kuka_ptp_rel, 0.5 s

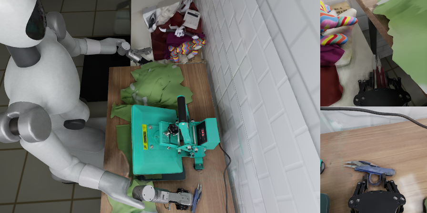R joints 8 16 19 -78 4 37 14, 540 -461 15, 78 -14 -61, -18 -98 0, 35. L joints 3 27 -5 -57 -11 -3 -37, 447 378 -93, 78 -31 -54, -36 -93 2, 29. Camera 401 -495 1054, 4 45 -89, 100 -9 0

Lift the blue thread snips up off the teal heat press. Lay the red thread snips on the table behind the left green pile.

R: PTP_REL {A1 1.17, A2 14.69, A3 -2.24, A4 1.58, A5 -0.04, A6 2.13, A7 15.61}
R: GRIP(22.0)
L: PTP_REL {A1 2.76, A2 3.40, A3 -2.75, A4 -2.88, A5 -2.26, A6 1.71, A7 -2.90}
L: GRIP(15.3)
